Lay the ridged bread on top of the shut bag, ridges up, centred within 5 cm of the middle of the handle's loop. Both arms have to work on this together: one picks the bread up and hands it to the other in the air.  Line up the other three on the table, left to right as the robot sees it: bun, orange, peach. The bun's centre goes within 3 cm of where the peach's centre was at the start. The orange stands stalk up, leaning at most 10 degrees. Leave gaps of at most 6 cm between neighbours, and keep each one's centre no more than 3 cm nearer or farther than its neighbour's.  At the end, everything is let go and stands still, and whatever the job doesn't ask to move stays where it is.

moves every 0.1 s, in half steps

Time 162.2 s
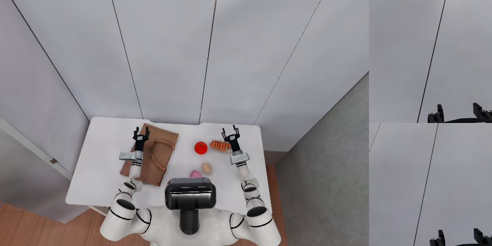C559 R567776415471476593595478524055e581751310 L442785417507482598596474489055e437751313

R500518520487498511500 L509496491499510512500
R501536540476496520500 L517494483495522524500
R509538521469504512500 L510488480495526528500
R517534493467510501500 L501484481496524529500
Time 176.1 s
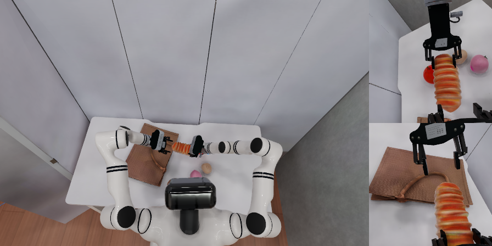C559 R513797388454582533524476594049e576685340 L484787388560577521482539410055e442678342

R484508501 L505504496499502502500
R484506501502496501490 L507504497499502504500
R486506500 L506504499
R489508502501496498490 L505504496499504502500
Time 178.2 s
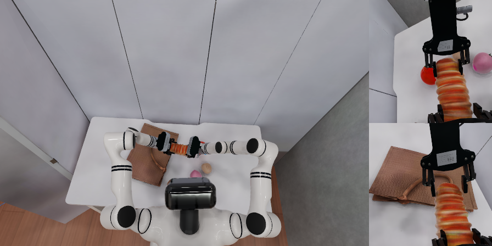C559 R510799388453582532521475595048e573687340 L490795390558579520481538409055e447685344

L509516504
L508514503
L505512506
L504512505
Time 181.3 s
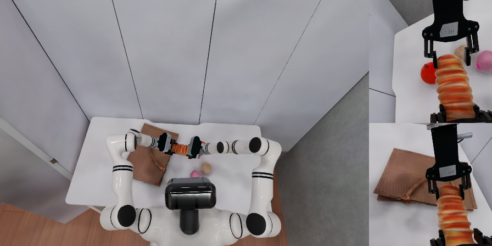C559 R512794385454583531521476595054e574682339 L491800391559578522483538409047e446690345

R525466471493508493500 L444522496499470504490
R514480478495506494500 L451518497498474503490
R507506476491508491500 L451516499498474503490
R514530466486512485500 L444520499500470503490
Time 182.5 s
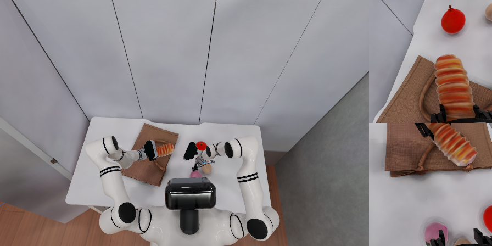C559 R521806368481597516537492593054e549677335 L461812390534582547529538412047e429692341

R511530474488508489500 L478534496500484500490
R508532469488508489500 L476538493497486500490
R505522479493504493500 L486526495497492500490
R503518482495502494500 L494522498
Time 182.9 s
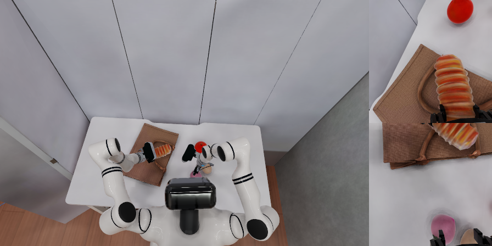C559 R523811364487599510541496591054e544681335 L457818389530582549536538414047e430697342

R506516485493504493500 L500522497
R504516483492504494500 L502522497
R502514487493504495500 L504518498
R504514488495504497500 L503516500
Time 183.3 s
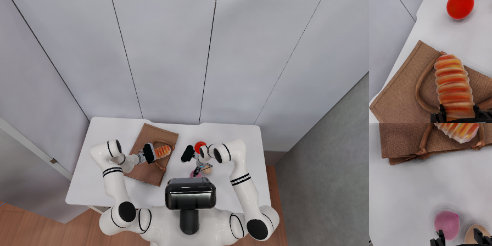C559 R523813361491599506544498590054e541683334 L456821389530582549536538415047e430700342

R505514486495502497500 L504514498
R507514487496504495500 L505514496
R505512489496504495500 L504514498
R500506493 L504508498
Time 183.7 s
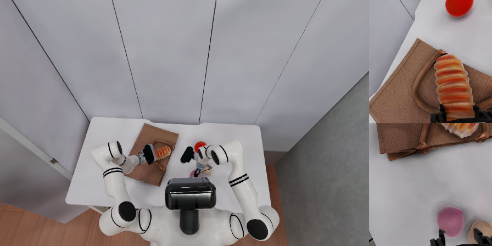C559 R524815359494600504546499589054e539685334 L456824389530582548536537414047e430702342

L504504498
L506500499
L504500501
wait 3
R497518500 L503500500501500498514
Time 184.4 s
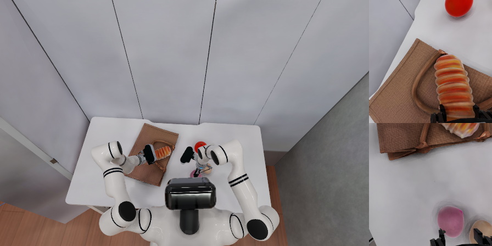C559 R524816360494600504546499589054e539686334 L457824389530582548536537414047e430702342

R494536501500496500500 L503500500500500500509
R497542498 L503480495500500500507
R500540497 L503460492
R498532499 L490438493
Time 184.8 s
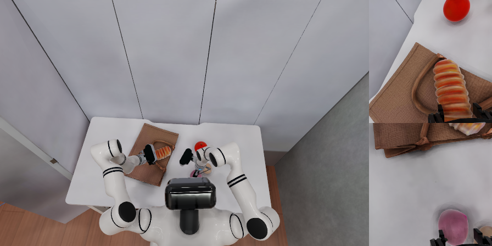C559 R523823360494600504544499590054e538693334 L458819387531582548535537414054e430698342

R500526497 L479428492
R501516498 L481450499
R501512498 L471456496
R499510502 L457452484
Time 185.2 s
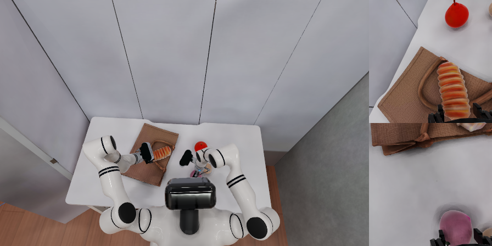C559 R523826360494600504544499590054e538696335 L454809384531582548535537414054e427688340

R500512500 L444448485
R500508500 L460462494
R500508500 L469470492
R502506501 L471474489
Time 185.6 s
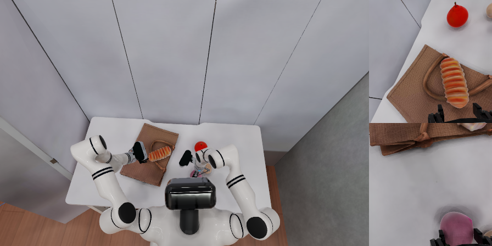C559 R523828360494600504544499590054e538697335 L447802382531582548536537414054e421681336

R502508497 L469474492
R501506498 L475478494
R500504500 L479484492
R500504503 L483486493
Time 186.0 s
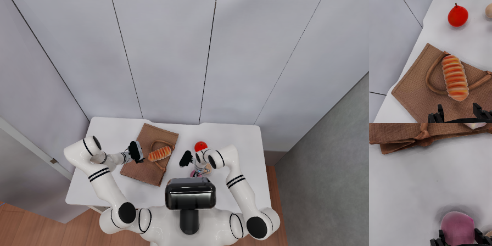C559 R523828360494600504544499590054e538698335 L443798381531582548536537414054e418677333

L486488495
R501504498 L486488495
R501504498 L486488495
L486488495
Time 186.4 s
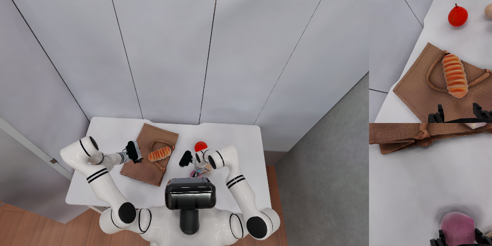C559 R523829360494600504544499590054e538699335 L441796380531582548536537414054e417675331

L491492499
L494498498
hold
hold
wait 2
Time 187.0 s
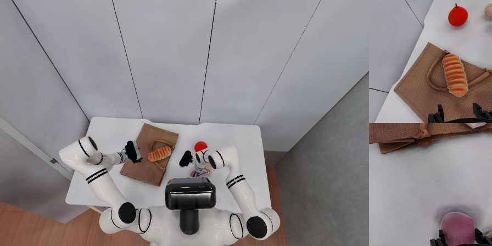C559 R523829360494600504544499590054e538699335 L440795380530582548536537414054e417675330

hold
hold
hold
hold
R500500500500500500477
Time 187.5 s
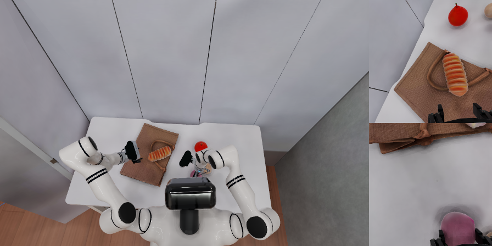C559 R523829360494600504544499590051e538699335 L440795380530582549536537414054e417675330

R500500500500500500477
R500500500500500500484
R500500500500500500484
R500500500500500500484
R500472500
R500444500
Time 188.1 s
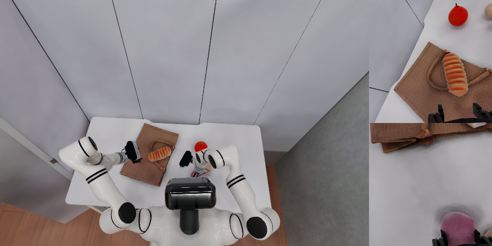C559 R523826359495600503544500590047e539696335 L440795380530582549536537414054e417675330

R515428506502504501490
R531428508502510501490
R553450506502518501490
R563470505502522501490
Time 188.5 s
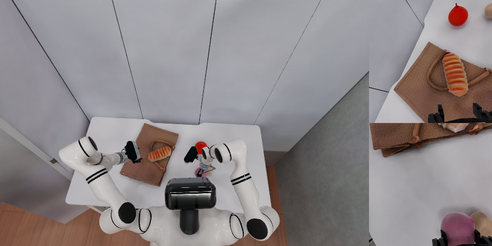C559 R531815359495600504551499586047e544684335 L440795380530582549536537414054e417675330

R566484501500522500490
R566490501502522501490
R570494501502524501490
R576496498500526500490
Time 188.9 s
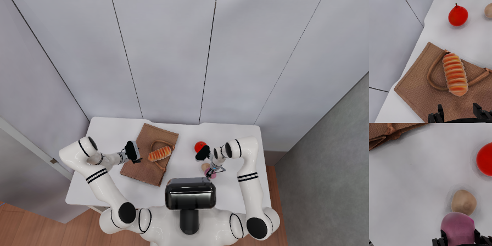C559 R545814359496600505564499577047e553681337 L440795380530582549536537414054e417675330

R544496500500516500490
R544498500500514500490
R557498499502520501490
R577498496500524500490
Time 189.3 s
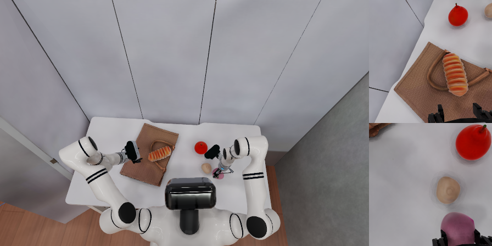C559 R556814358496600506573499568047e561680339 L440795380530582549536537414054e417675330

R576504498499524502490
R574510499500524500490
R563510498500522500490
R540522499502514501490
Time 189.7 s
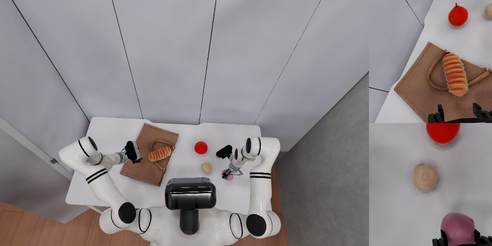C559 R569816358497600506583499556047e571682339 L440795380530582549536537414054e417675330

R526532501502510501490
R521534498500506500490
R511522498
R504518498
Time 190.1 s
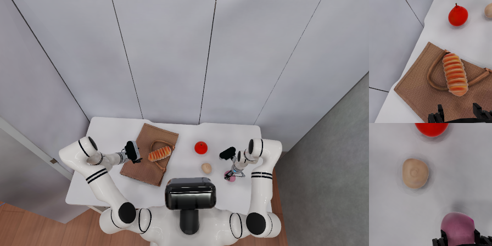C559 R573821358497600506585499553047e574687340 L440795380530582549536537414054e417675330

R497518500
R498518499
R498516499
R498516499
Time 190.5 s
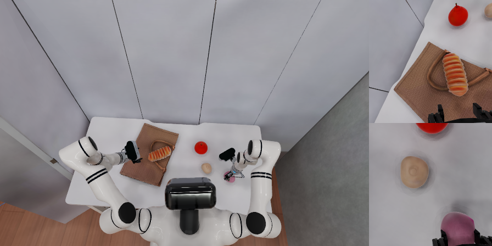C559 R573825357497600506585499553047e574690341 L440795380530582549536537414054e417675330

R497516500
R497516500
R497510500
R498504499
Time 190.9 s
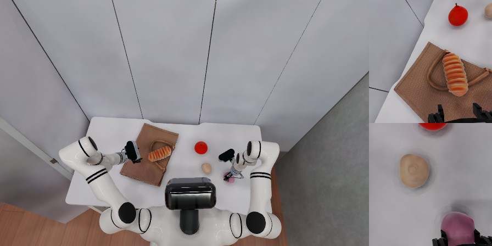C559 R573827357497600506585499553047e574692341 L440795380530582549536537414054e417675330

hold
hold
hold
R499500502500500500514
R499500502500500500509
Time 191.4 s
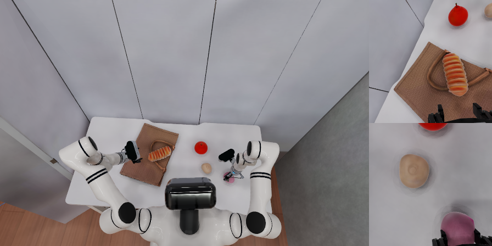C559 R573827358497600506585499553050e574692341 L440795380530582549536537414054e417675330

R499500502500500500507
hold
hold
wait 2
R501468498
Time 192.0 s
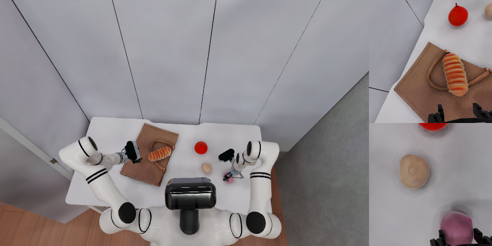C559 R573826357497600506585499553054e574691341 L440795380530582549536537414054e417675330

R501434498
R481428513502502501500
R459438527
R441466531
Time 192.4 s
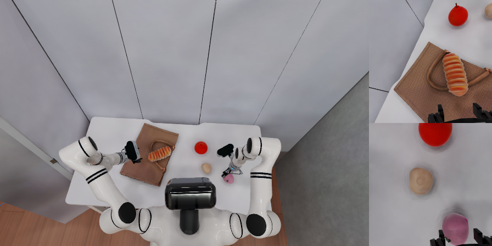C559 R567815360497600506586499552054e570681339 L440795380530582549536537414054e417675330

R435490532499500502500
R444504524
R443508521
R442510522497500500500
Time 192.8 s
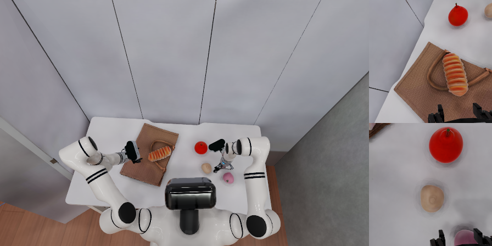C559 R556815366496600506586500551054e561683339 L440795380530582549536537414054e417675330

R444512524
R469508509
R474508506
R473506510500502500500
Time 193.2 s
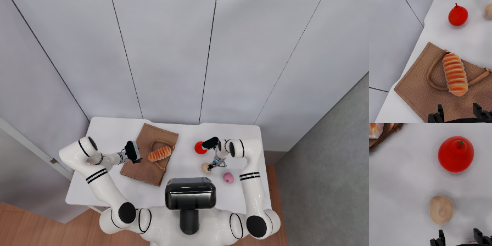C559 R548816369496600505586501551054e556686340 L440795380530582549536537414054e417675330

R472506512
R478504506
R484504506
R485504507
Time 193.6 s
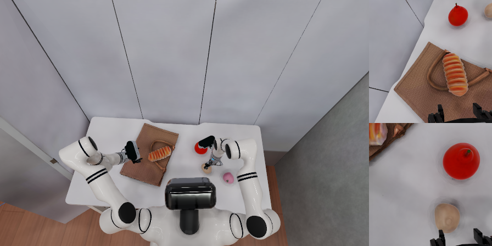C559 R544817371496600505586501550054e553688339 L440795380530582549536537414054e417675330

R487504505
R487502505
R489502505499500502500
R492502504
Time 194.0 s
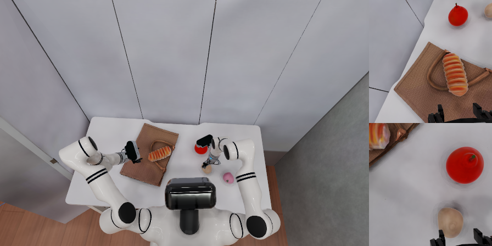C559 R542817372495600505586502550054e552690339 L440795380530582549536537414054e417675330

hold
hold
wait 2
R500524500
R499542502500504500500
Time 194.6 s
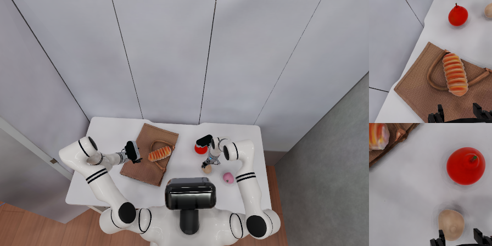C559 R541820373495600505587502550054e552692339 L440795380530582549536537414054e417675330

R500546497
R500528497
R501522498
R502522501
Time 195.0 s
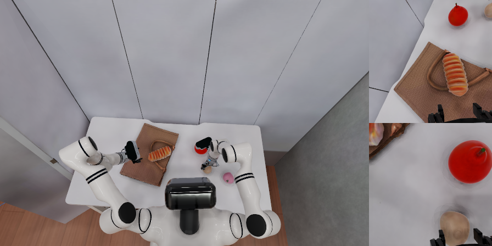C559 R541826373495600505587502549054e551698340 L440795380530582549536537414054e417675330

R502522501
R500518500
R501516498
R501516498
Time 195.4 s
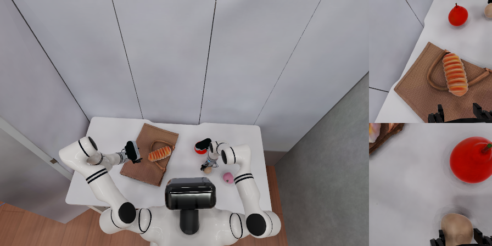C559 R540829373495600505587502549054e552702339 L440795380530582549536537414054e417675330

R503516500
R503516500
R503510500
R501504498
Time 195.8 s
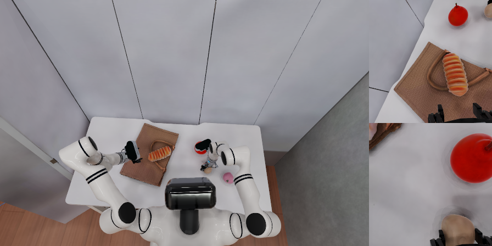C559 R541831373495600505587502549054e552705339 L440795380530582549536537414054e417675330

hold
hold
R503500500500500500477
R503500500500500500477
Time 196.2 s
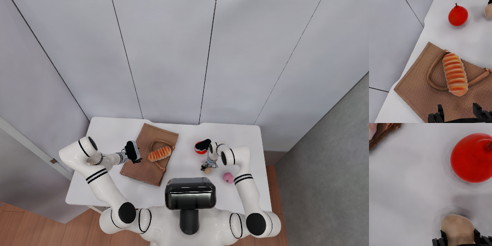C559 R541831373495600505587502549047e552704339 L440795380530582549536537414054e417675330

R503500500500500500484
R500500500500500500485
R500500500500500500485
R497472498
R492444494
R468446489
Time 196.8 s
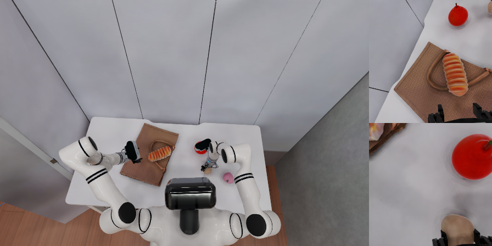C559 R539826370495600504587502548047e550699339 L440795380530582549536537414054e417675330

R448466480
R445482470
R449496468
R454504472
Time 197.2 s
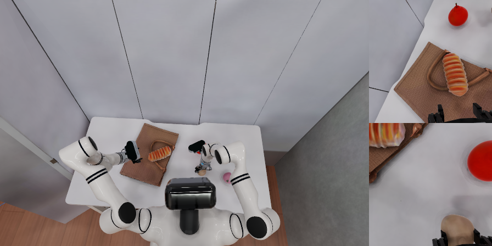C559 R530822365495600505588502548047e543693337 L440795380530582549536537414054e417675330

R457508471
R466506478
R479504485
R489510492
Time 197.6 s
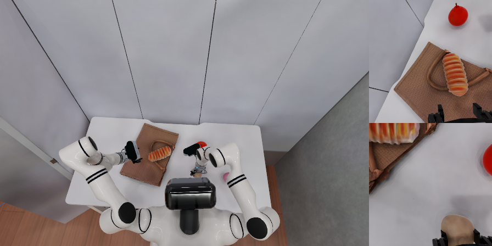C559 R524824362495600505587502549046e538694335 L440795380530582549536537414054e417675330

R493518495
R495520497
R497518498
R497516500
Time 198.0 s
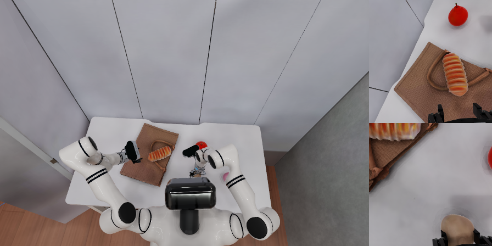C559 R523827361495600505587502549046e538697334 L440795380530582549536537414054e417675330

R498514499
R498516496
R498510499
R497504500
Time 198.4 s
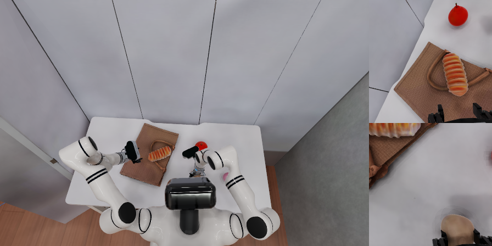C559 R523829360495600505587502549046e537699334 L440795380530582549536537414054e417675330

hold
hold
hold
hold
R500500500500500500514
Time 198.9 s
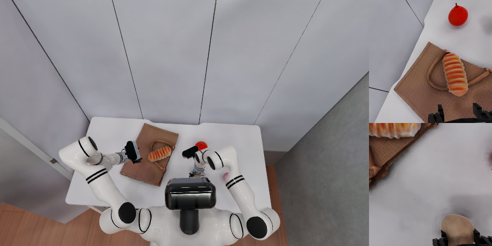C559 R523829361495600505587502549047e537699334 L440795380530582549536537414054e417675330

R500500500500500500509
R500500500500500500507
hold
hold
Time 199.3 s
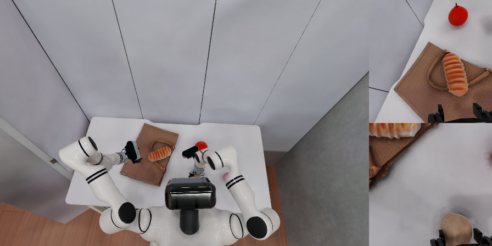C559 R523829361495600505587502549054e537698334 L440795380530582549536537414054e417675330

hold
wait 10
R502462501
R503424500
R508414540510506503500
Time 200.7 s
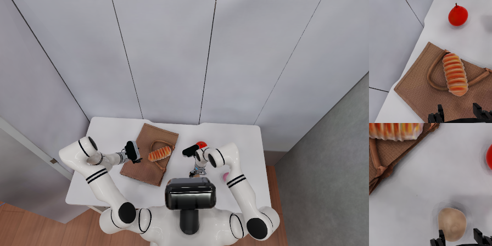C559 R523821360495600505588502548054e538692334 L440795380530582549536537414054e417675330

R513422571518512506500
R516448580521512508500
R517470579520512507500
R519482573518512506500
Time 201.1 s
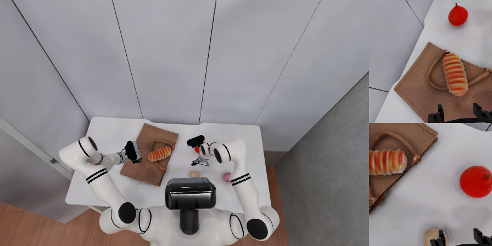C559 R527812375492598519591500541054e542684335 L440795380530582549536537414054e417675330

R510490544511508505500
R511490547511508505500
R515490562515510506500
R516486573520512507500
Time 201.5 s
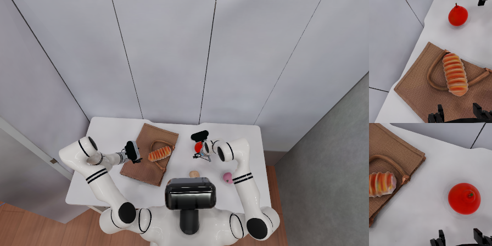C559 R529810386490595529593500535054e545685336 L440795380530582549536537414054e417675330

R512492545512508504500
R510494537509506504500
R508494537509506504500
R510492537509506504500
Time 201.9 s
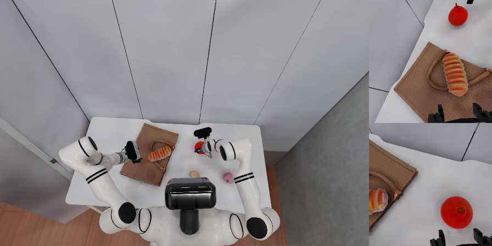C559 R531808394489593536595500531054e548686337 L440795380530582549536537414054e417675330

R508494530508506503500
R507496525506504502500
R503496520
R504498515504502501500
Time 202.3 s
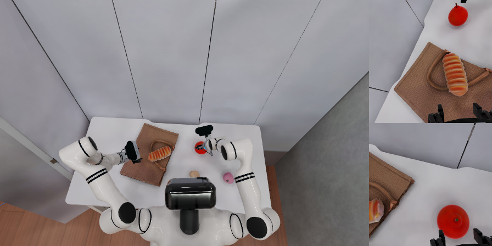C559 R532807399488591540596500529054e549687338 L440795380530582549536537414054e417675330

R504498515504504501500
R503500512
R502500514503502502500
R504500508
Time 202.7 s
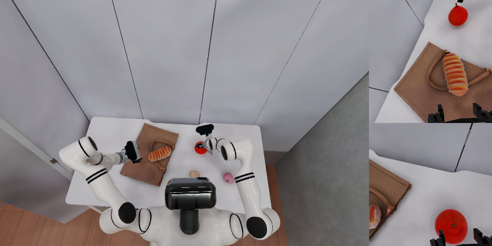C559 R533807401488590542596500527054e549688338 L440795380530582549536537414054e417675330

R502500504
hold
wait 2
R496518512500500500492
R496534519500500500492
